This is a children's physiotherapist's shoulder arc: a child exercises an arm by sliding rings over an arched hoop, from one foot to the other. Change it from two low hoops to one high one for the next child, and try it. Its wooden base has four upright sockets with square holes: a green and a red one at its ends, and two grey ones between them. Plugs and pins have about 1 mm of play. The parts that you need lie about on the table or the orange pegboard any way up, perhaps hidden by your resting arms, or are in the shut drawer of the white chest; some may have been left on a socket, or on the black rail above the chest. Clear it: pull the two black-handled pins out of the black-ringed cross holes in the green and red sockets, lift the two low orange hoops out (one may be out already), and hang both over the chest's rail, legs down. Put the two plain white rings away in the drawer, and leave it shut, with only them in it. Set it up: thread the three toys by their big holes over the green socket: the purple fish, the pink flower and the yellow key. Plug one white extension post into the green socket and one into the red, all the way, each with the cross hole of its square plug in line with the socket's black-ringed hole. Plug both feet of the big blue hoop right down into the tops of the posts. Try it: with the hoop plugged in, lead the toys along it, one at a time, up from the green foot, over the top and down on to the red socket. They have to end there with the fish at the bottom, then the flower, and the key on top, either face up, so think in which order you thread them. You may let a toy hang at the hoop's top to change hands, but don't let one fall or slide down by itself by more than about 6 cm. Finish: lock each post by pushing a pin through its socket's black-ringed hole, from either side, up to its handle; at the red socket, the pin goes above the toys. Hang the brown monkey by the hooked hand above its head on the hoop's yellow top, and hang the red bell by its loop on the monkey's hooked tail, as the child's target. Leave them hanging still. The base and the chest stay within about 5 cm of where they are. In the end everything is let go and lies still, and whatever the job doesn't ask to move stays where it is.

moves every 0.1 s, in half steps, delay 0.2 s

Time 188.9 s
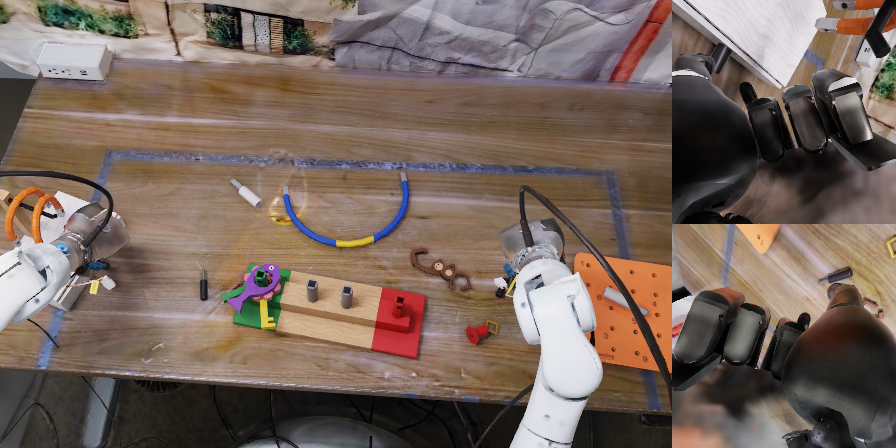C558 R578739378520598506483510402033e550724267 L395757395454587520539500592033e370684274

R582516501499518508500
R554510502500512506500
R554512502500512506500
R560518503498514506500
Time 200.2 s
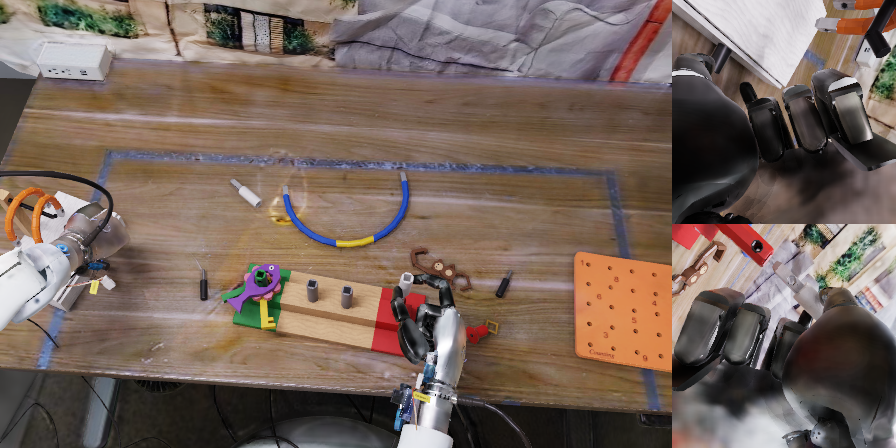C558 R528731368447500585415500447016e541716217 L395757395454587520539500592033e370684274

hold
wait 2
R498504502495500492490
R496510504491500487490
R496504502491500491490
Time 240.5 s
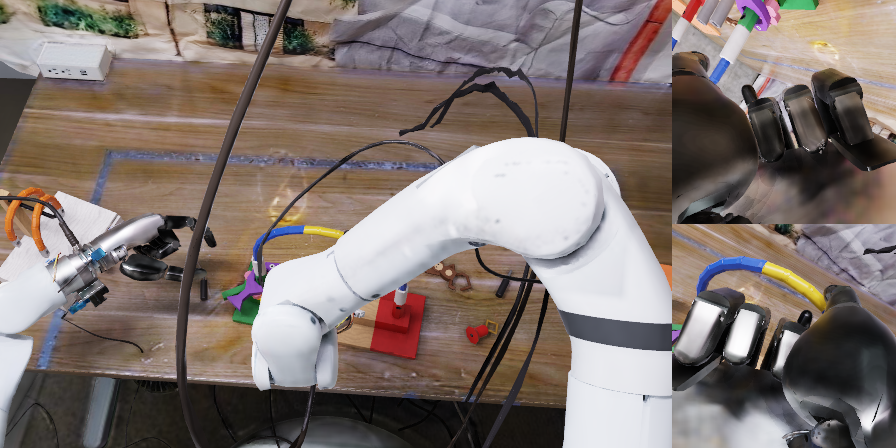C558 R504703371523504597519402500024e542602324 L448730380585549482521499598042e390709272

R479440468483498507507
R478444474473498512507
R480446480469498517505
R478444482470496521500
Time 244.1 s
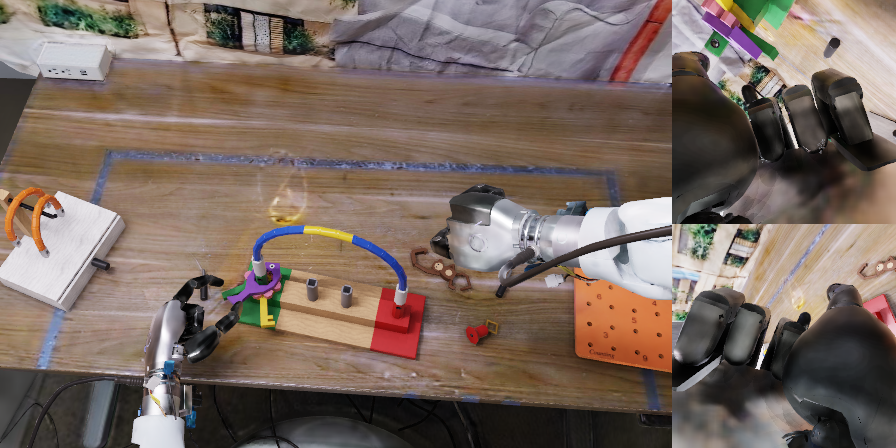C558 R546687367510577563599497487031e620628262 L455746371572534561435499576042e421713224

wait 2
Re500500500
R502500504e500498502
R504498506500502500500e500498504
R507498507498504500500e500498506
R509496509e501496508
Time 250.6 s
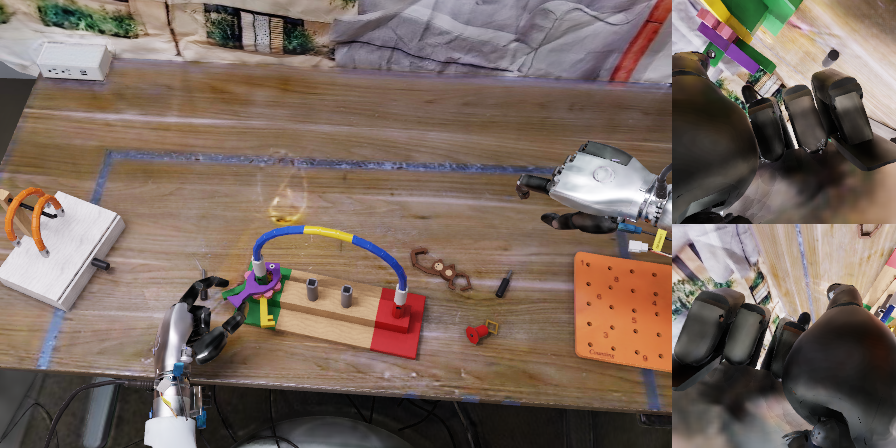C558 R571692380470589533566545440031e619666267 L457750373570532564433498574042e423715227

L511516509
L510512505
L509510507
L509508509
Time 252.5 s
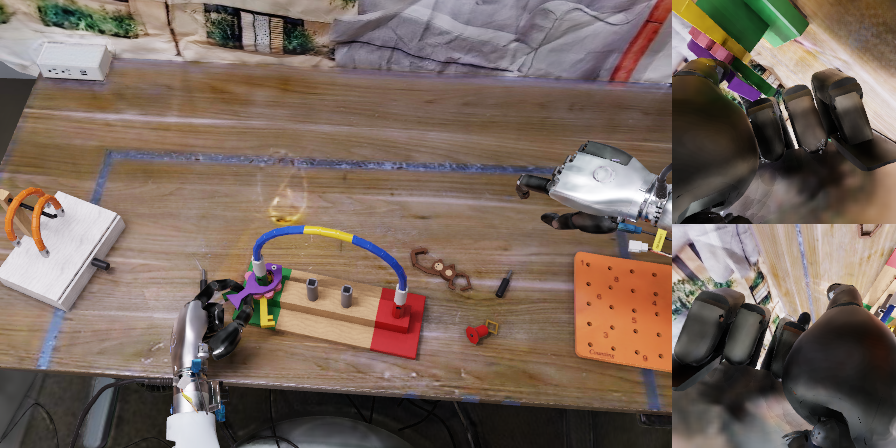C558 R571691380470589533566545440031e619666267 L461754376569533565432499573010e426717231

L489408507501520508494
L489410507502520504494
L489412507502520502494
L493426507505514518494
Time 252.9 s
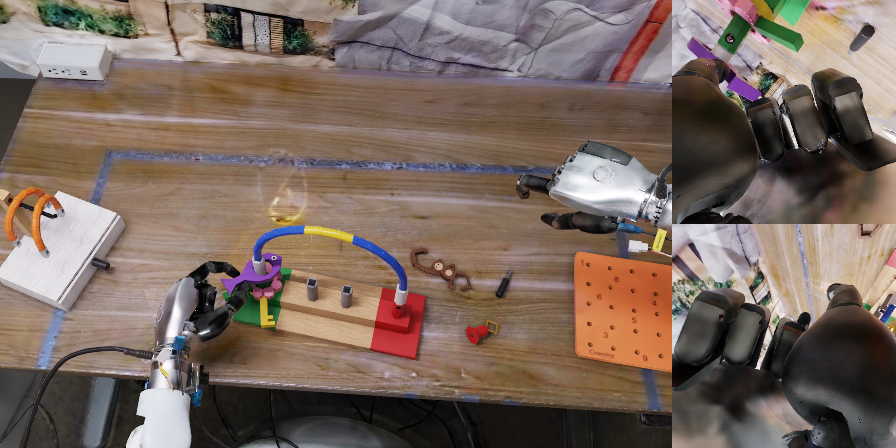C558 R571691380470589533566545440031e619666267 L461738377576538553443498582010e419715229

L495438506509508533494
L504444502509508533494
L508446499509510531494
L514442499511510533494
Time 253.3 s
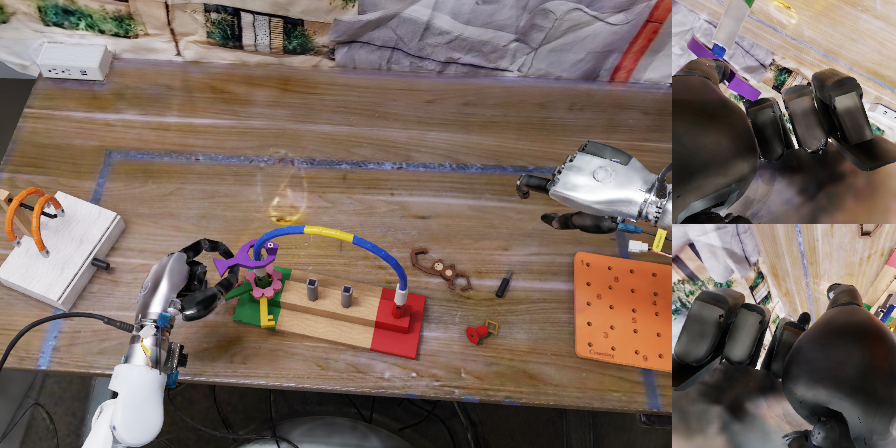C558 R571691380470589533566545440031e619666267 L460726378572550548452486586010e411714231

L518432501513512533494
L530430498513514533494
L532434497515514533494
L538440493515514531494
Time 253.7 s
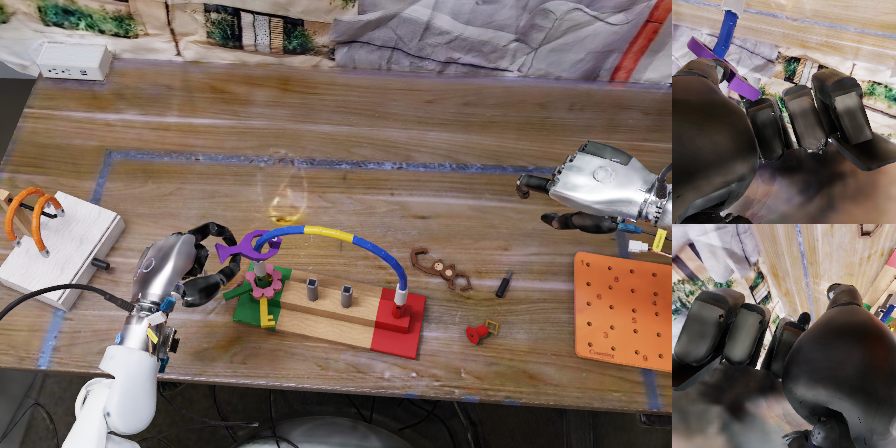C558 R571691380470589533566545440031e619666267 L463716378562563547464469588010e404713235

L538446493513512531494e459492543
L542452493513512533494e460492549
L545454490515512535494
L547460488515512533494
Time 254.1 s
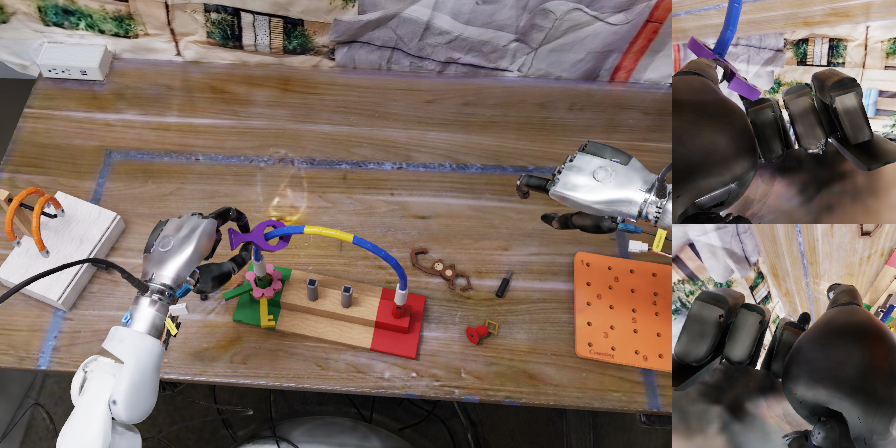C558 R571691380470589533566545440031e619666267 L470706377549572549481455587010e397712243

L547464488513512531494
L547470490513510531494
L547472490513510531494
L551476486511510531494
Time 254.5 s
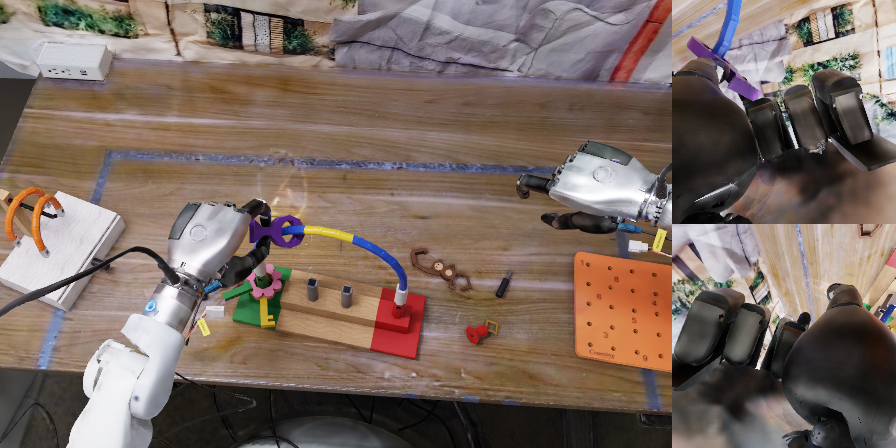C558 R571691380470589533566545440031e619666267 L477700376534578553499444583010e393711254

L551478486511510533494
L557480483513510535494
L561484483515510535494
L561490481513508533494
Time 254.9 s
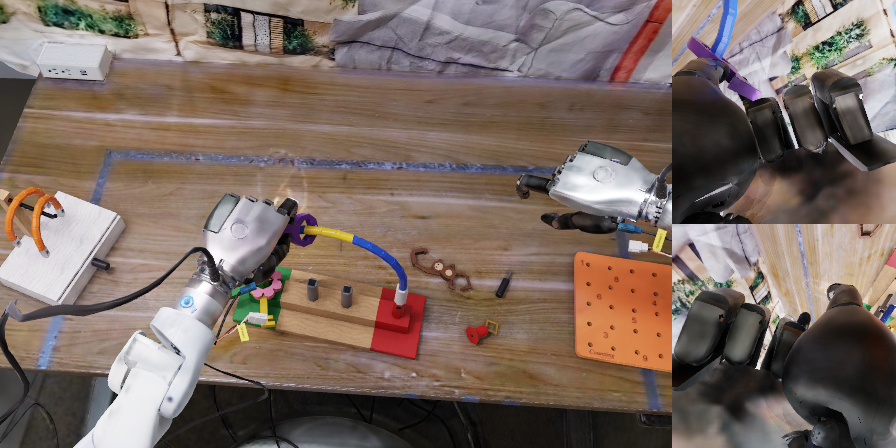C558 R571691380470589533566545440031e619666267 L486696374516580558518440578010e395713266

L559494483511506531494
L559498483513506533494
L561502481515508535494
L563510479513508533494
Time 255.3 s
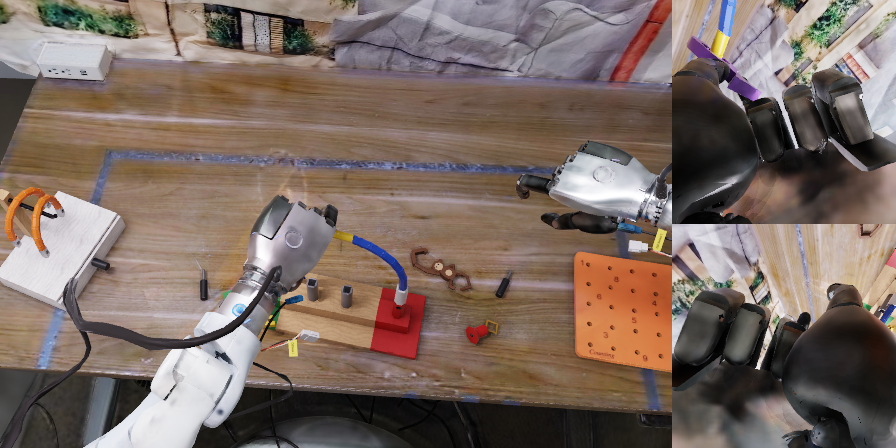C558 R571691380470589533566545440031e619666267 L496694371499575566535439571010e402716277

L561512481513506533494
L557516481515506533494
L553518482515506531494
L551524482515506533494
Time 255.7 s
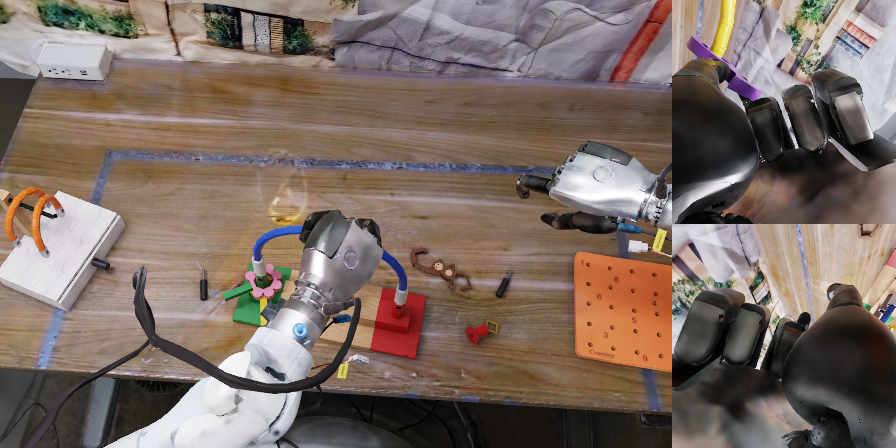C558 R571691380470589533566545440031e619666267 L506696368484566574552442563010e411718284

L551526482515508535494
L549530482515508535494e536508503
L545530484515506535494e536508497
L541534485513508533494
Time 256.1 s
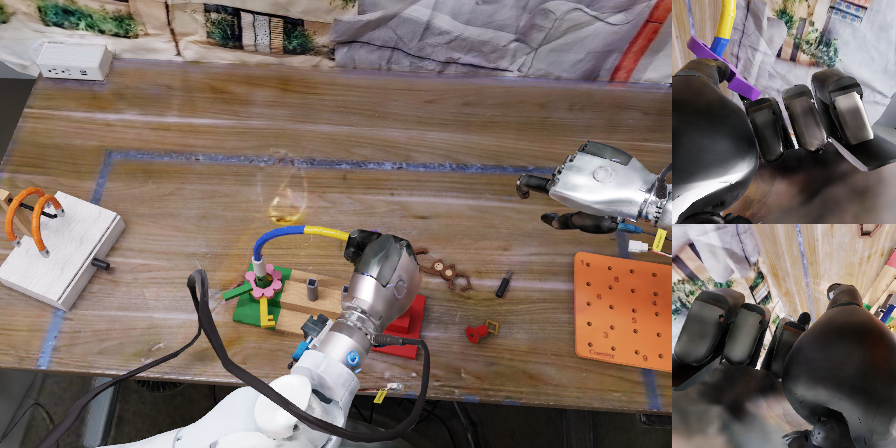C558 R571691380470589533566545440031e619666267 L515700366472551581567450554010e418719288

L535534485511508531494
L525526490510506527494
L521522492508504521494e520504494
L518520495508504519494e519506488
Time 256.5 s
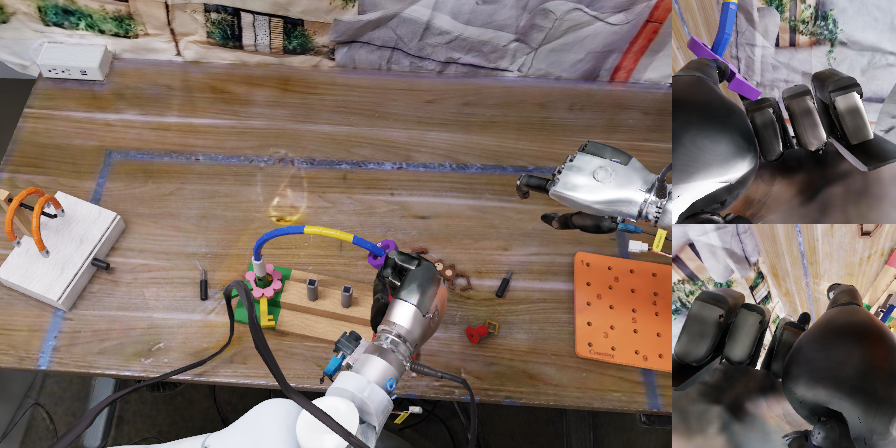C558 R571691380470589533566545440031e619666267 L521707363466537586579462547010e423719289

L517522493506504520494
L515526493508504523494
L515524493508504523494
L514522495508504519494
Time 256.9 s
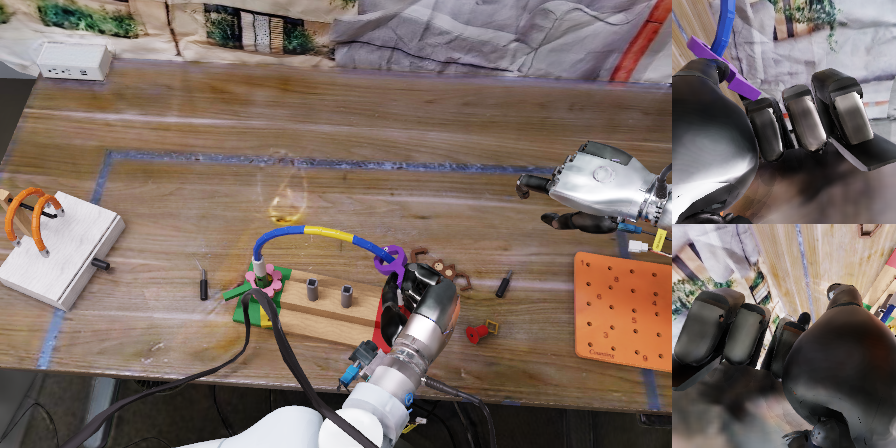C558 R571691380470589533566545440031e619666267 L525711362464527589585471543010e426720289

L510512497505502514494e513504489
L508510497503502512494e515506485
L508514495503502510494
L506514498503500512494
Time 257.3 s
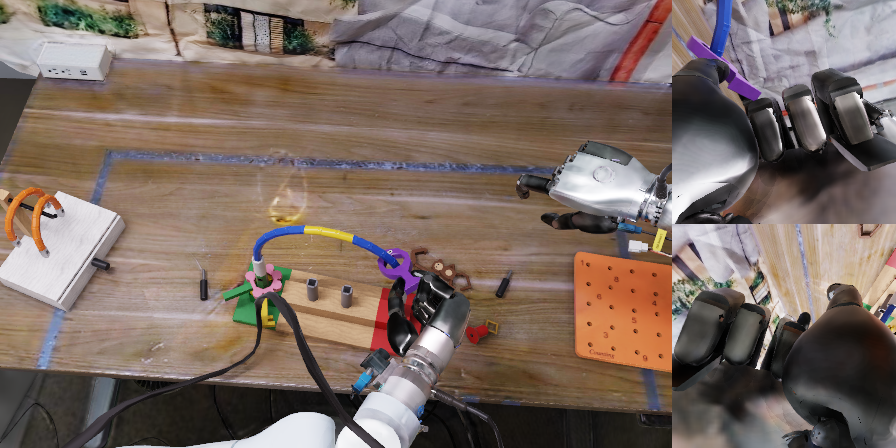C558 R571691380470589533566545440031e619666267 L527714362463519591589480540010e428720290

L508516495503502514494
L508512497505502512494
L504506500503502508494
Le503504490
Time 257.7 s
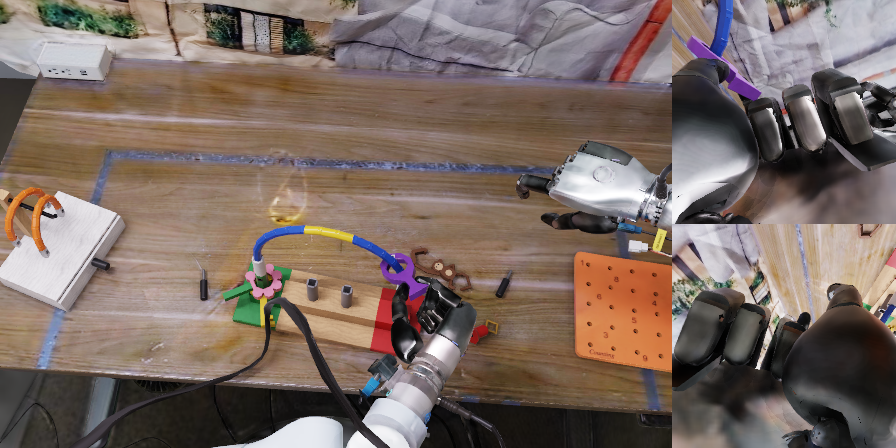C558 R571691380470589533566545440031e619666267 L528716361462513592591486539010e430720289

Le503504490
hold
hold
hold
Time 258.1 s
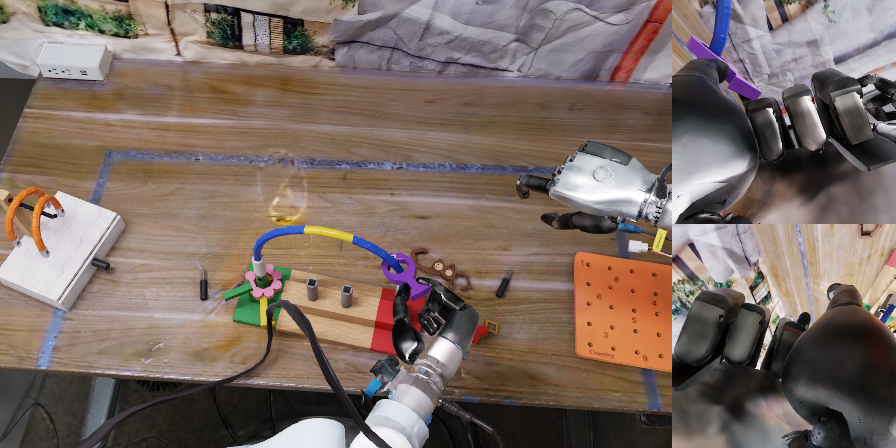C558 R571691380470589533566545440031e619666267 L528717361463512592591488539010e432720289

L506512500503498514494
L514526497505496532494
L518536497509496537494
L516534497513498533494
L512542497516498529494
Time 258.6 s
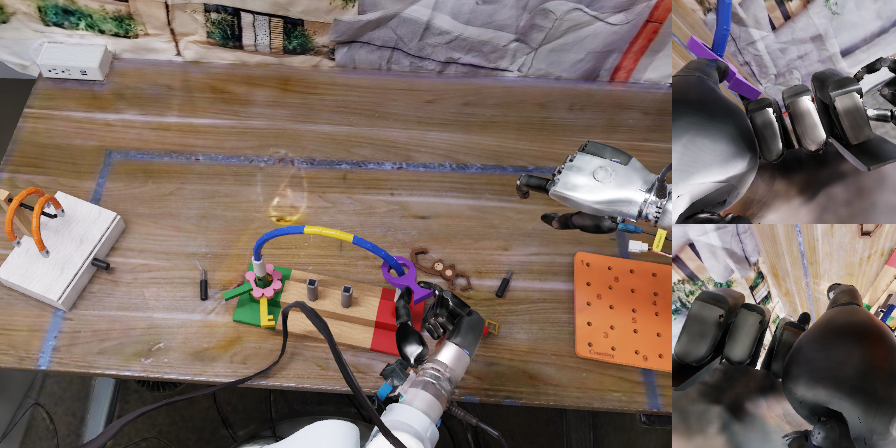C558 R571691380470589533566545440032e619666267 L530721361459503591591501541010e436720290

L512546495520498526494
L510554495522500526494
L508556495524502526494
L504554498515502515494
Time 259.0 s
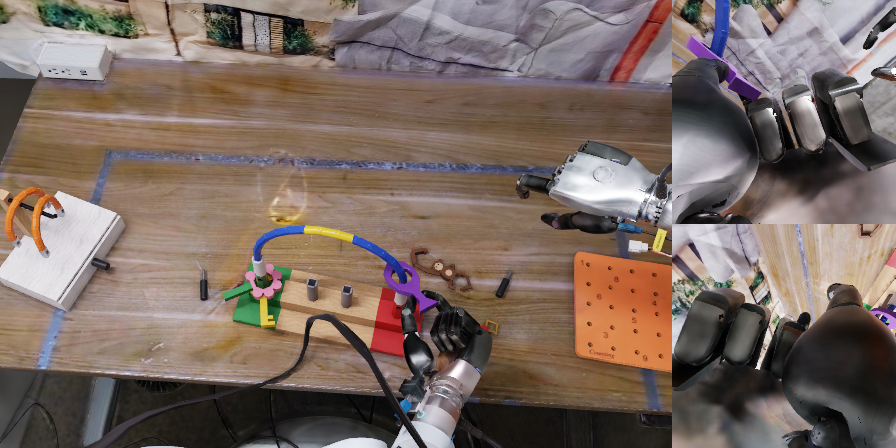C558 R571691380470589533566545440032e619666267 L532729361459483590589513543010e440719291

L504550498
L502554500498502496494e499494514
L500562498496502494494e495494516
L498538502
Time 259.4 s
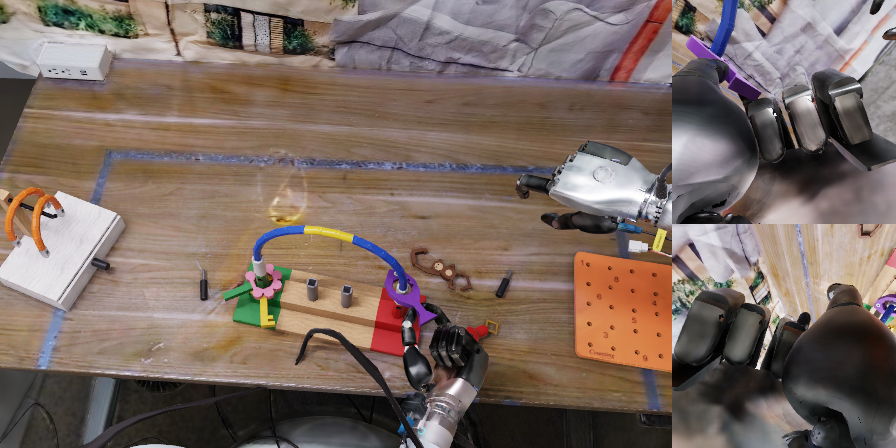C558 R571691380470589533566545440032e619666267 L532740360461477589589515543010e441719292

L496534500500502496494
L498534500501502492494
L496538500502502494494
L498534498500502496494e499496508
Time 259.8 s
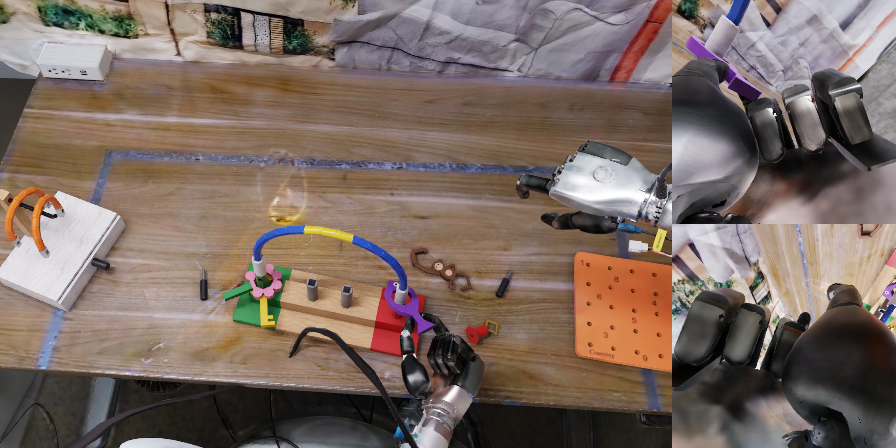C558 R571691380470589533566545440032e619666267 L532747360461478589590511542010e440718293

L498526498500502496494e499496512
L500516502504502498494
L498516500
L498516500504502498494
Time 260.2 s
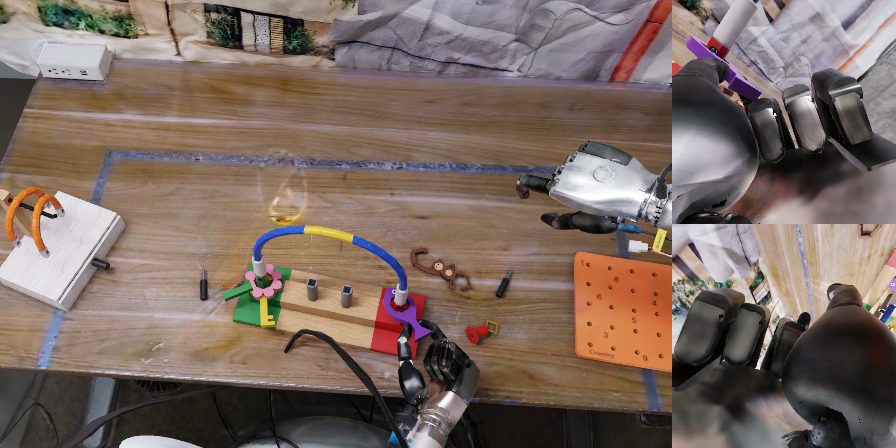C558 R571691380470589533566545440032e619666267 L532752360461479590591508541010e440718293

L500514500
L500518498502502498494
L500512498e505496510
L502506498500502500538e503494512
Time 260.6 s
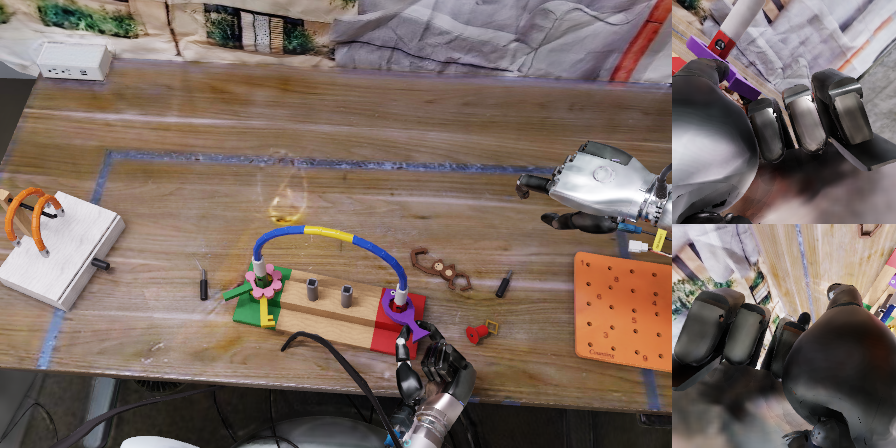C558 R571691380470589533566545440032e619666267 L531755360462478590591506540010e440718293

L502496500502502500538
L502496500502500500526
hold
hold
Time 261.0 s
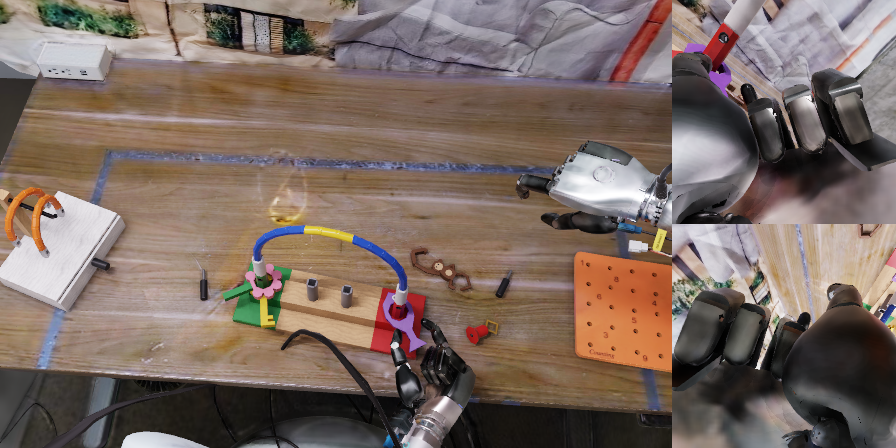C558 R571691380470589533566545440032e619666267 L532756360462478590592506540041e441718294

hold
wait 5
L502480494500500500494
L503458488500500500494
L505444484494500495489
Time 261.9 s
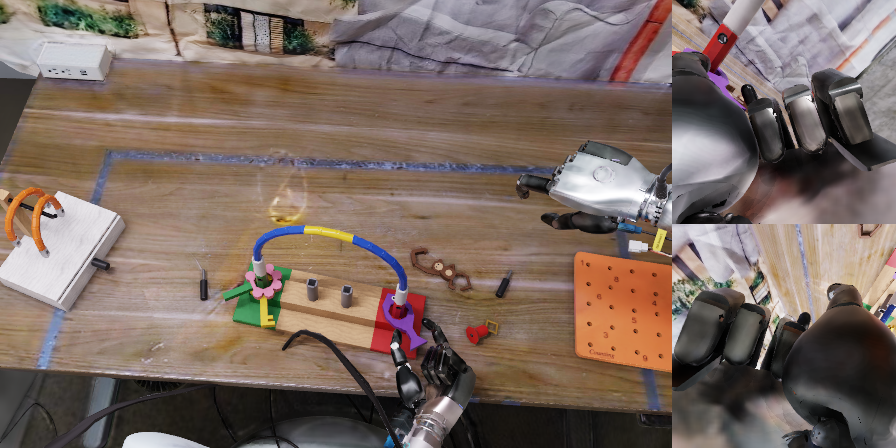C558 R571691380470589533566545440032e619666267 L532755359462477590591506540041e440718294

L503440484487498489491
L495448488480498482500
L489462493474498476500
L484476495470498474500e462514471
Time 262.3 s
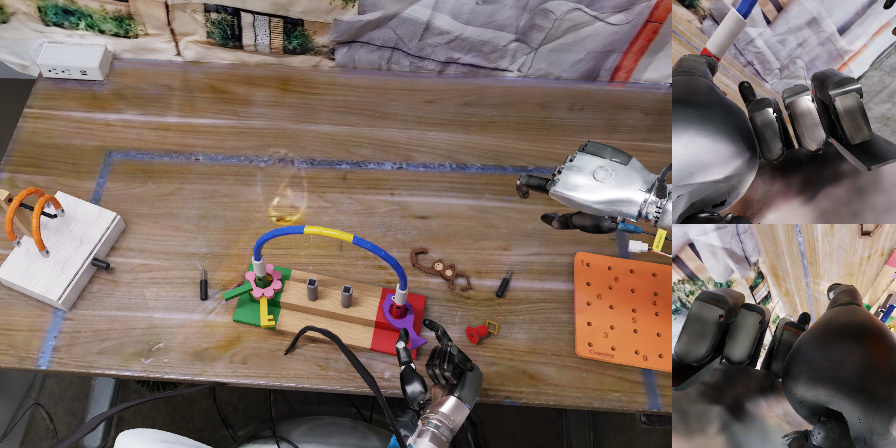C558 R571691380470589533566545440032e619666267 L532745356461488591592503540029e437718294

L484478495470496472500e465516459
L478484496470494470500
L478484500471494468500
L476486502471492468500
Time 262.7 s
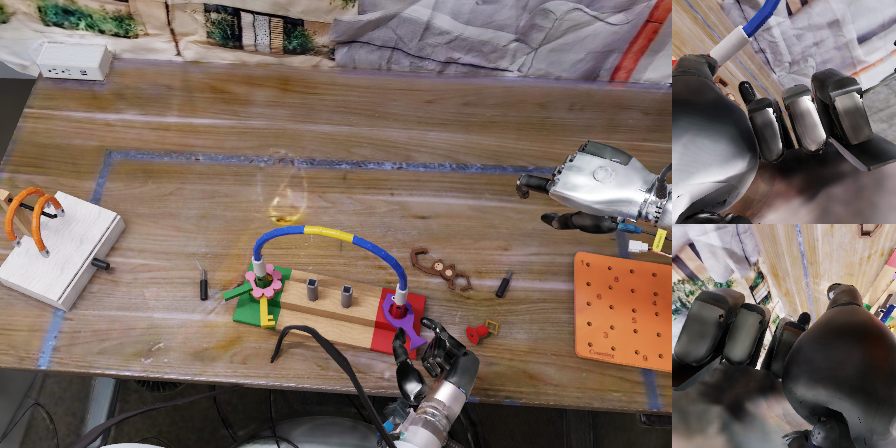C558 R571691380470589533566545440032e619666267 L529741355459515590591495542029e431720290

L476486502473492468500e474512456
L474488502475490468500e476512450
L470494500473488468500
L470494504473488468500
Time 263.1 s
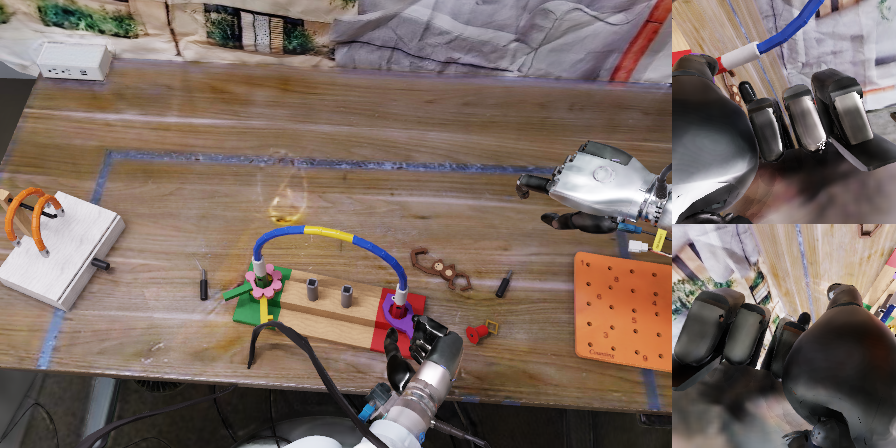C558 R571691380470589533566545440032e619666267 L526739354461540583586484548029e425721285

L470492504475490468500
L468494505477488468500
L466496505477486468500e473502458
L464498505477486468500e473500458
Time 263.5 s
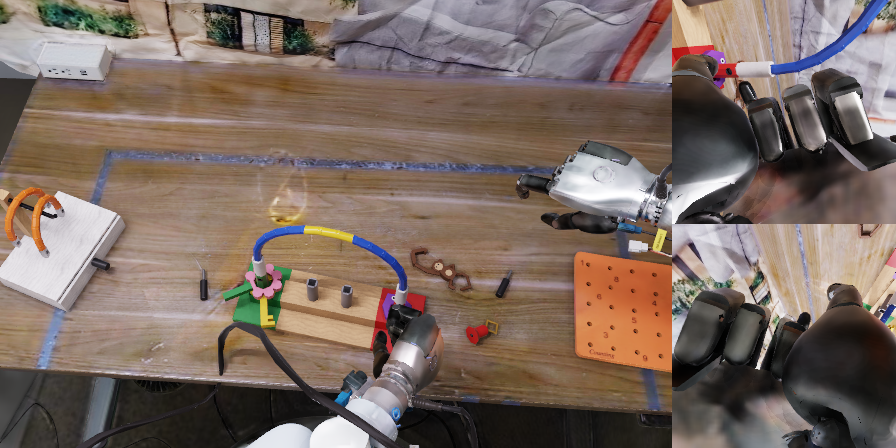C558 R571691380470589533566545440032e619666267 L521739354467563571578476558029e419722278

L462498505477486468500
L458498507477486470500
L458498505477484470500
L456498508479482468500
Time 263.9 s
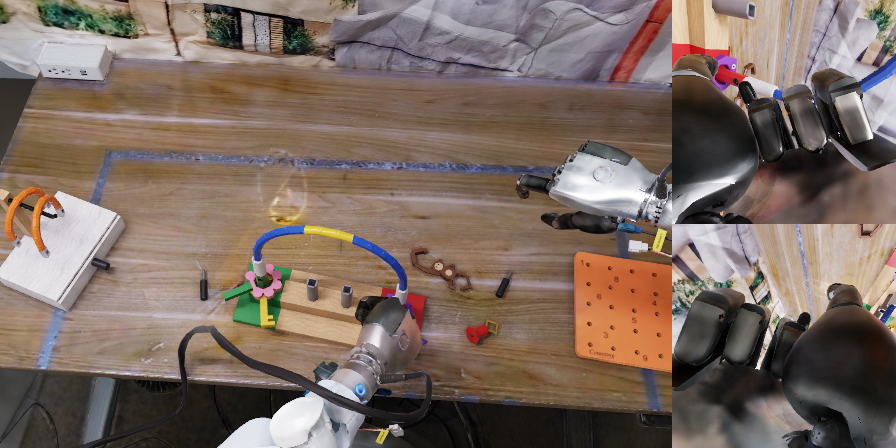C558 R571691380470589533566545440032e619666267 L515739354478580556566470569029e414721271

L456498506479484468500
L452500506479482470500
L450500508481482469500
L450502506481482469500
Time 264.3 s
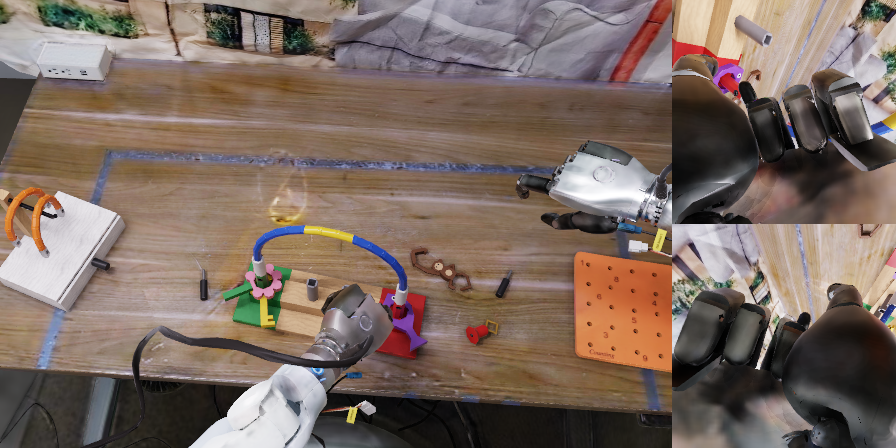C558 R571691380470589533566545440032e619666267 L507739354493591540551469580029e407719264

L444502506482480471500
L442500507481480469500
L442500507481480469500
L437502511484478471500
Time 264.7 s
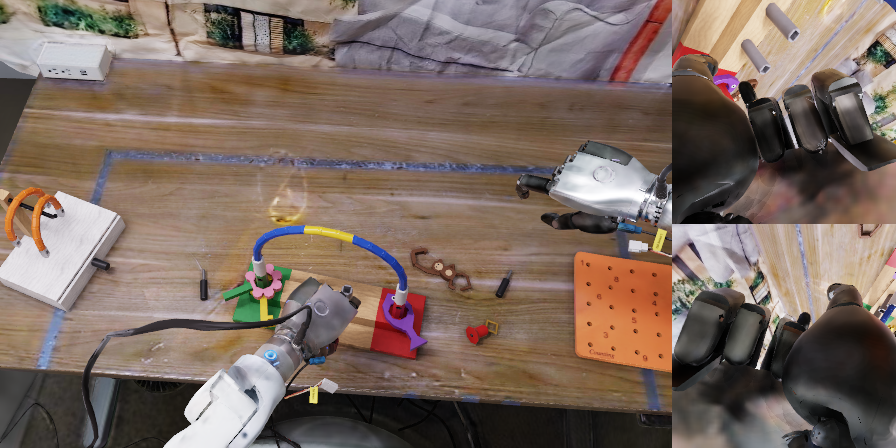C558 R571691380470589533566545440032e619666267 L499740354510596527534471590029e401716256

L437502511485476469500
L433504511485476469500
L433506511488478471500
L429506516490478471500
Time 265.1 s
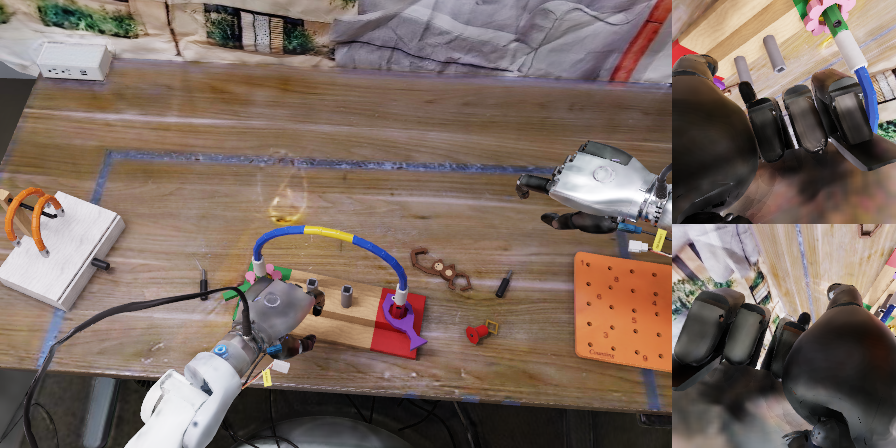C558 R571691380470589533566545440032e619666267 L488741355530594518514478596029e396712247

L429510516489476469500
L427512518491476469500
L429514520493478468500
L430518524495478468500
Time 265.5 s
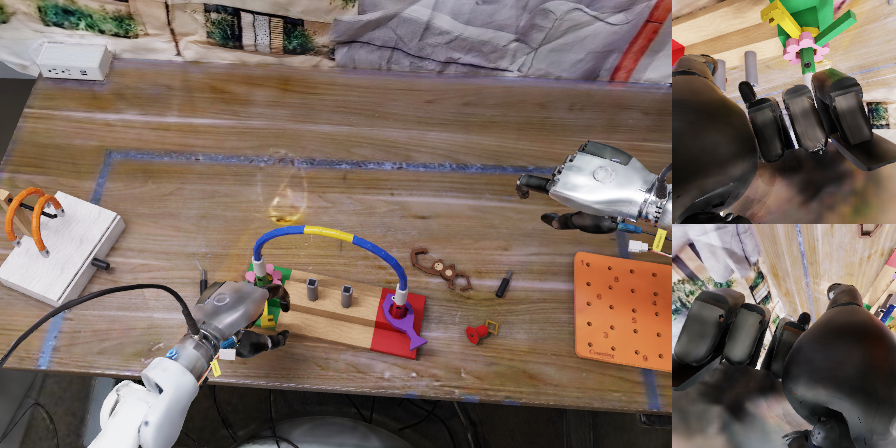C558 R571691380470589533566545440032e619666267 L477741358549586517495484599029e395708237

L430520526497478466500
L434524525499480466500
L434526527501482466500
L438530531503482466500
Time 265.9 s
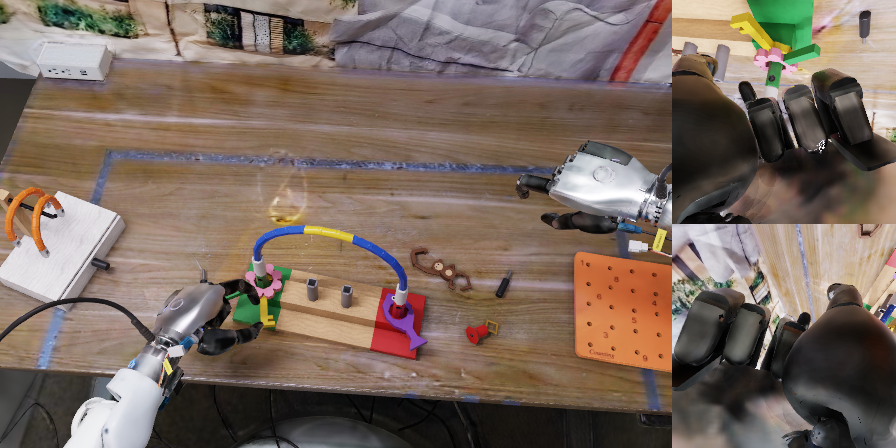C558 R571691380470589533566545440032e619666267 L465744363566571523477490597029e398708230

L444530533503484468500
L464520523502490478500e501510516
L471516518503494482500e498508520
L477514518505496482500
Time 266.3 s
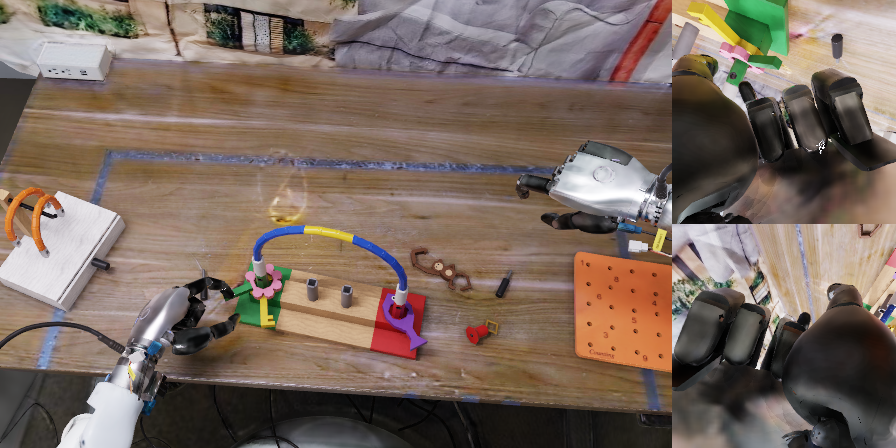C558 R571691380470589533566545440032e619666267 L455749368578555531466495594029e402710231

L475518518505494482500
L479514516503494486500
L489508509501498492500
L493504509501498492500
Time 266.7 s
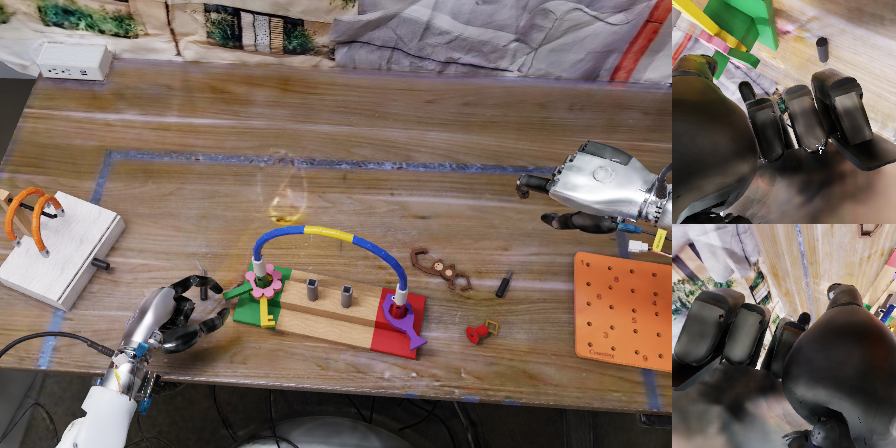C558 R571691380470589533566545440032e619666267 L451752371582544535462496593029e402711234

L491504509503498490500
L489506509503498490500
L489506511503498490500
L489506511503498490500
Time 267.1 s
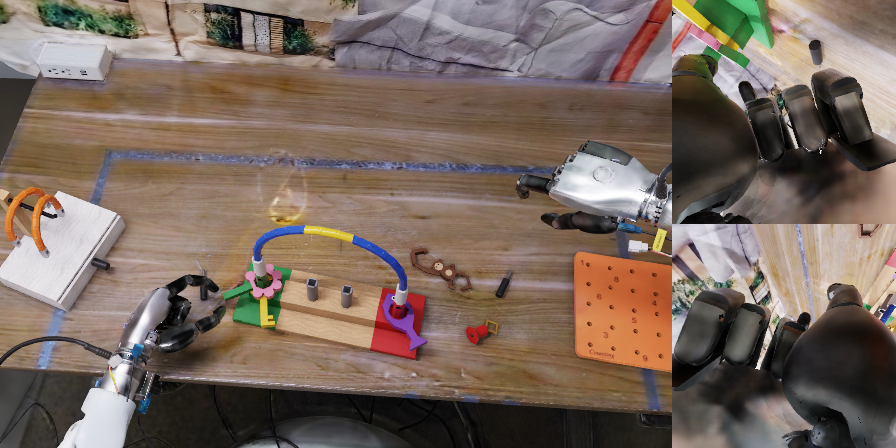C558 R571691380470589533566545440032e619666267 L449753372585539537461498592029e403713237

L493504507502498494500
L496502502
L500496502
hold
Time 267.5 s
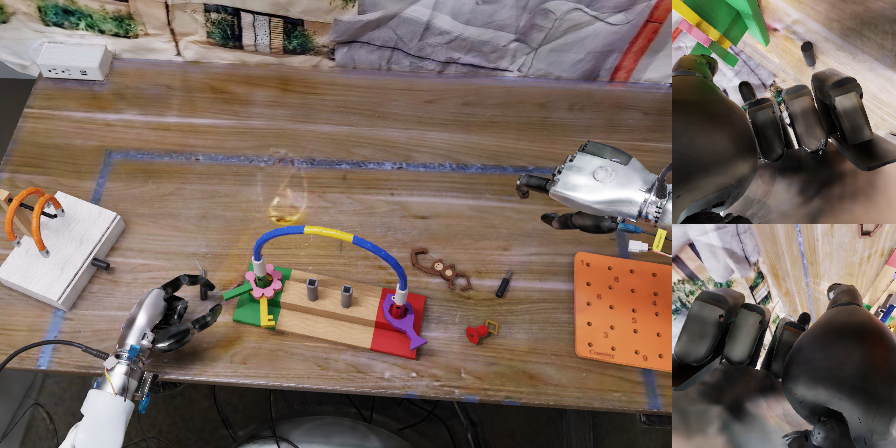C558 R571691380470589533566545440032e619666267 L448754374586535538460498592028e404714239

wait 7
L513504507498500502500
L525508512498498504500
L531508514
L527508510498500502500
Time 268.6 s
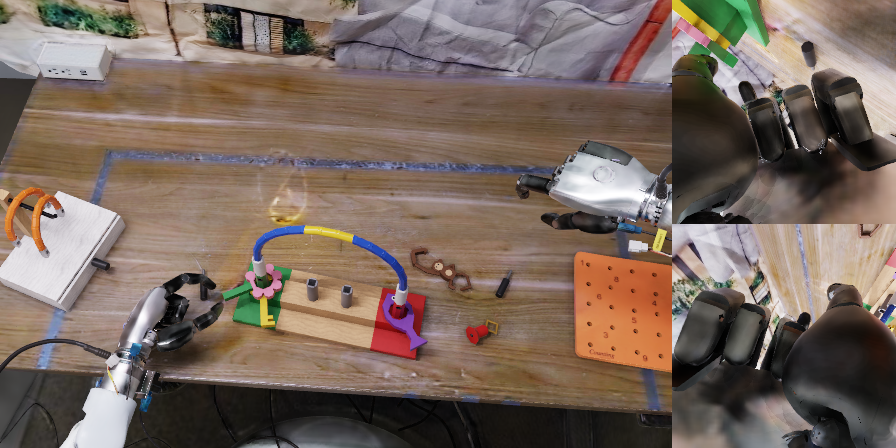C558 R571691380470589533566545440032e619666267 L450754375585536539459498591028e405715239

L521508508
L517506507
L515504507
L512506505
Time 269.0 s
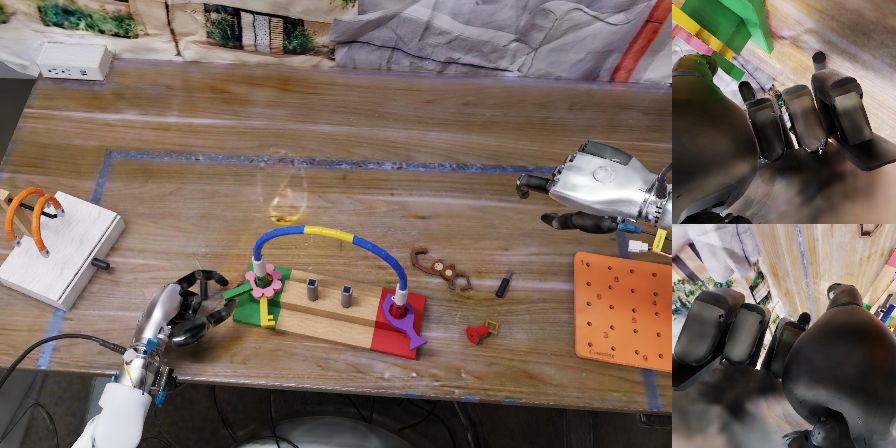C558 R571691380470589533566545440032e619666267 L455755377585537538459499591028e407716241

L512508505
L512508505
L508508503
L504506502498500502473
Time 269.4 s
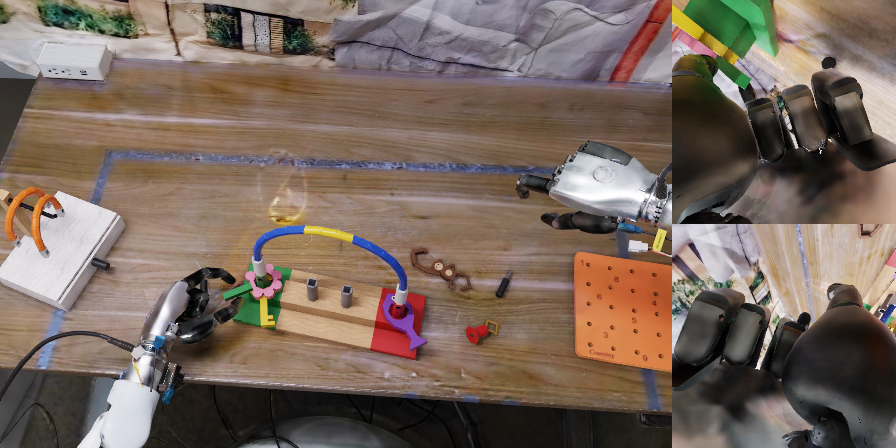C558 R571691380470589533566545440032e619666267 L457756378585537538459499591028e408717242

L502504500498500502473
L502500500500500502493
L502502498500500500493
L500502498500500500493
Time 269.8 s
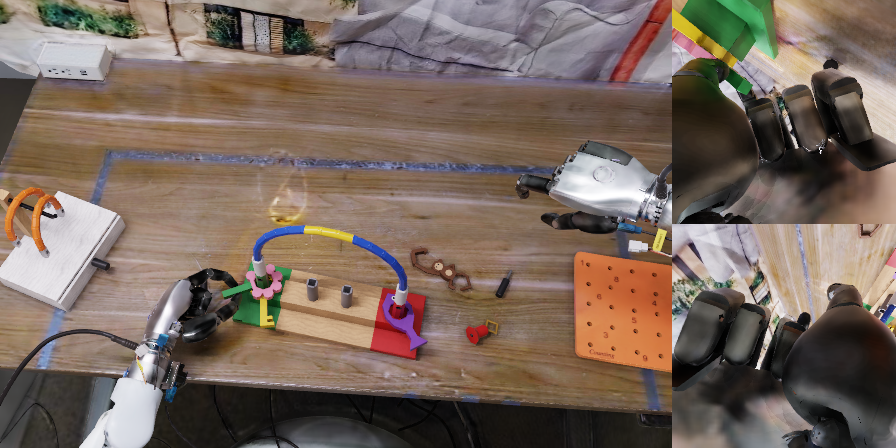C558 R571691380470589533566545440032e619666267 L458757379584538538459499591010e409717242

hold
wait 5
L498478498500498496493
L496454496498494494493
L498432496500492498493
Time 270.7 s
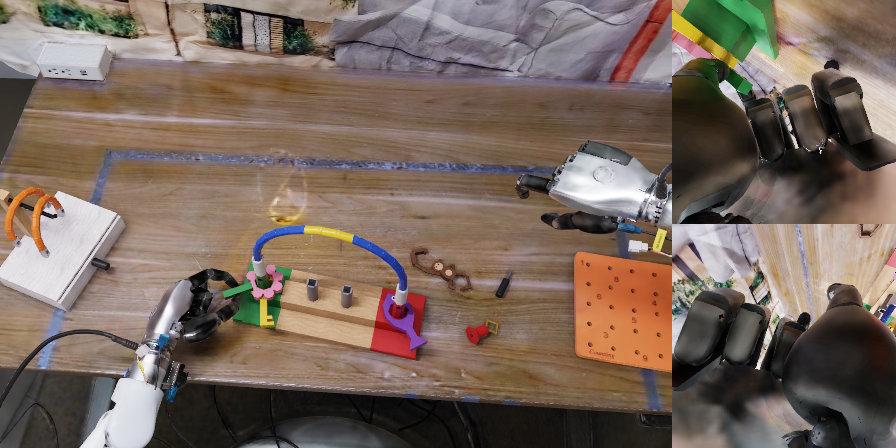C558 R571691380470589533566545440032e619666267 L457756379584537539458499591010e409717241

L502418498504492504493
L502412498502496506493
L502412500498500504493
L500418502501502514493
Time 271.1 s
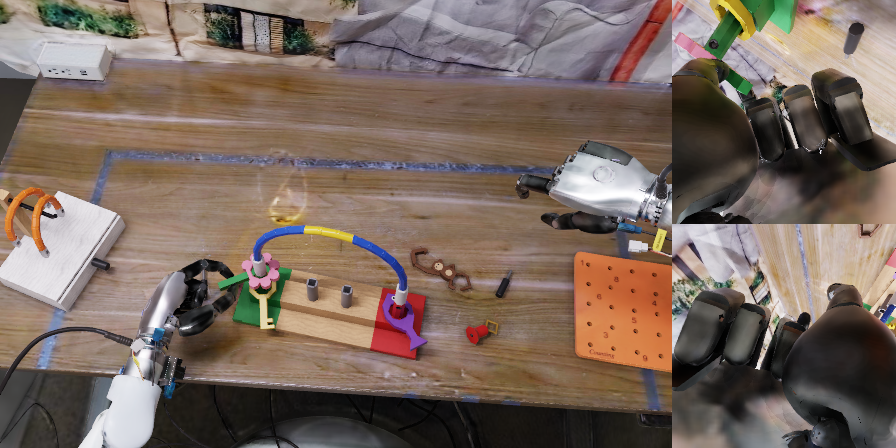C558 R571691380470589533566545440032e619666267 L457742378582538543454499589010e409715235

L500424502504504524493
L504432502505506532493
L506438502505506536493
L512440501503506534493
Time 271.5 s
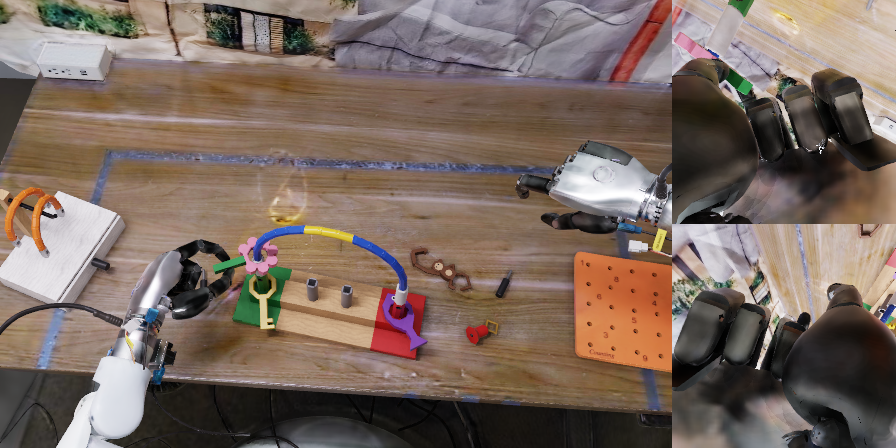C558 R571691380470589533566545440032e619666267 L458729378576550541457492590010e405713234

L516440501501508532493
L524434500501508534493e452490550
L528430500503508536493
L538430497505510536493
